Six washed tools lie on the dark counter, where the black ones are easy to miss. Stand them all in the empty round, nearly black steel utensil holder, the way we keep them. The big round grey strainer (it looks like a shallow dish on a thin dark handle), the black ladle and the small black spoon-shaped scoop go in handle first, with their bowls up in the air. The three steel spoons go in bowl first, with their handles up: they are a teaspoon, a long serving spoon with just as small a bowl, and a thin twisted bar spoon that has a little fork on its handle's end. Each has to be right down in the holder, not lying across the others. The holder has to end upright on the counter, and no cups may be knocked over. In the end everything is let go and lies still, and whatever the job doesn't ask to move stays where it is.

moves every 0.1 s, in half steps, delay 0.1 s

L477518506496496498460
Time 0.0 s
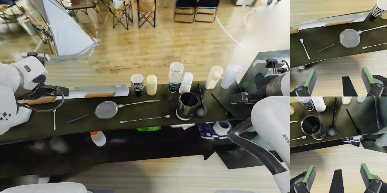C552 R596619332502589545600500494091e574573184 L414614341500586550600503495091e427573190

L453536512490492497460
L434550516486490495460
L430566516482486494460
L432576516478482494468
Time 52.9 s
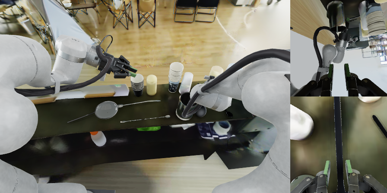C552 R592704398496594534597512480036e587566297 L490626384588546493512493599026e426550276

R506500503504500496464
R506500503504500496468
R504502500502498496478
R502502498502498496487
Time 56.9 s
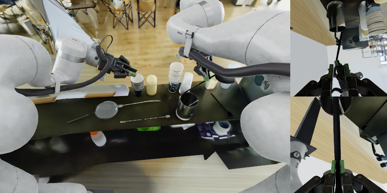C552 R573626369536587466568501573013e571553277 L490627384588546493512493599026e426550276

R513488485497504488490
R517486485497504488490
R521484488499504488490
R523482488499506488490
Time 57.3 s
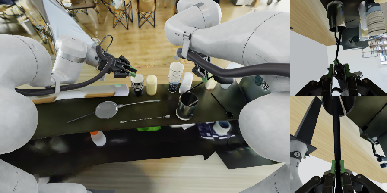C552 R571627369536586465567501574013e571553277 L490627384588546493512493599026e426550276

R523482488499506488490
R523482488499506488490
R523482488499506488490
R523482488499506488490
R519482492501504490490
R512486495501504494490
R506488497
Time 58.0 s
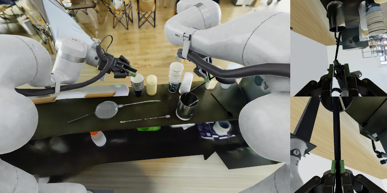C552 R573626367539585464568500573013e571553277 L490627384588546493512493599026e426550276

R506488499
R506490499
R506490501
R504490500
R504490500
R504490500
R504490500
R504490500
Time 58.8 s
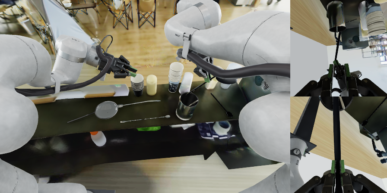C552 R574625367539584464569499573013e571553277 L490627384588546493512493599026e426550276

R504494498
R502496498
hold
hold
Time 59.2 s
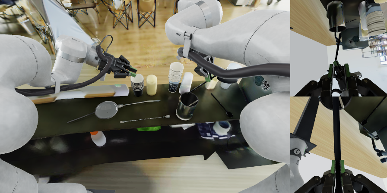C552 R574624367539585464569499572013e571553277 L490627384588546493512493599026e426550276

hold
R498530502
R498560504
R498560504
R495582510
R495596514
R493608513
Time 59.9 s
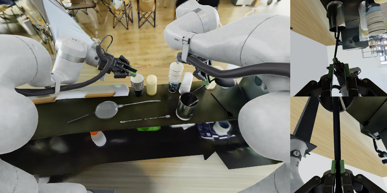C552 R574632367540584463569499572013e570554278 L490627384588546493512493599026e426550276

R495590512
R493592511
R493594511
R493598511
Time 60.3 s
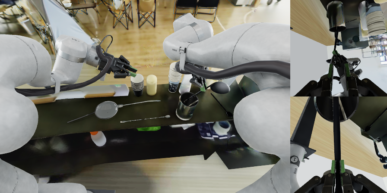C552 R573644368540583463569499572013e570555281 L490627384588546493512493599026e426550276

R493580509
R495574510
R495566510
R495562510
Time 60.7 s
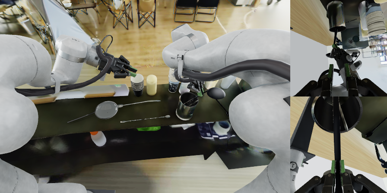C552 R572654368540583462569499572013e569557284 L490627384588546493512493599026e426550276

R495558508
R495550508
R495544508
R497538508
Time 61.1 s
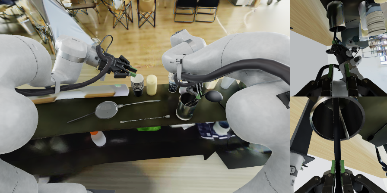C552 R572660368540583462569499572013e569558286 L490627384588546493512493599026e426550276

R497536508
R497536508
R497536508
R497536508
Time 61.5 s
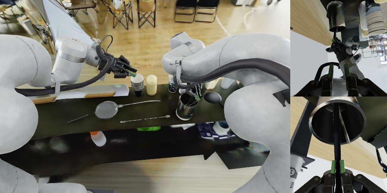C552 R572662369540584462569499572013e569558287 L490627384588546493512493599026e426550276

R499530506
R499526506
R499520506
R499518506
